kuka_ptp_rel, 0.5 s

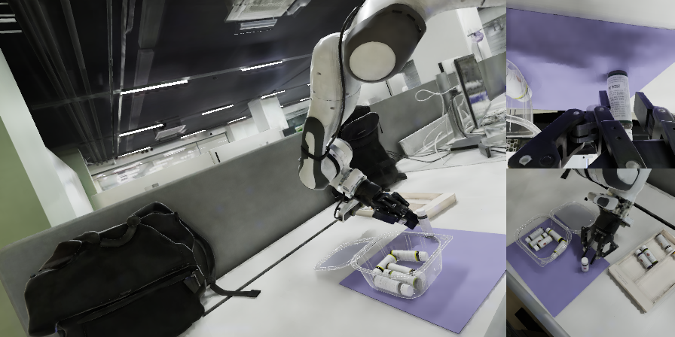R joints 25 62 -37 -87 22 91 155, 469 -78 48, -73 -6 -68, 8 -100 1, 30. Camera 72 577 388, 86 -51 -6, -49 -79 -37

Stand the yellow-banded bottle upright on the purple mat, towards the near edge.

PTP_REL {A1 9.35, A2 -18.99, A3 -2.36, A4 -19.40, A5 -9.40, A6 14.85, A7 -31.44}
GRIP(28.1)
